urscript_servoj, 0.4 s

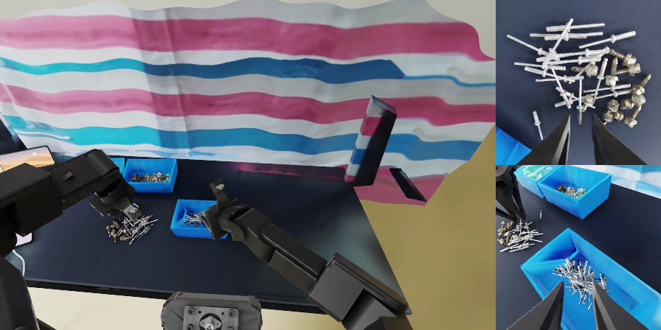R joints -36 15 61 -87 -50 -10 37, 469 80 72, 47 68 -57, 71 -67 -22, 28. L joints 69 -40 -91 67 -33 -69 25, 481 320 25, -4 -4 -100, -80 61 1, 21. Camera 4 -29 883, 62 1 -79, 5 -100 3
servoj([-0.6212, 0.2540, 1.0620, -1.5119, -0.8712, -0.1772, 0.6398]) # right
rq_move(184) # right
servoj([1.2018, -0.6932, -1.5928, 1.1639, -0.5677, -1.2007, 0.4323]) # left
rq_move(202) # left

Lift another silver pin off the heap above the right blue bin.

rq_move(182) # right
servoj([1.1971, -0.6846, -1.5894, 1.1525, -0.5657, -1.2007, 0.4281]) # left
rq_move(200) # left
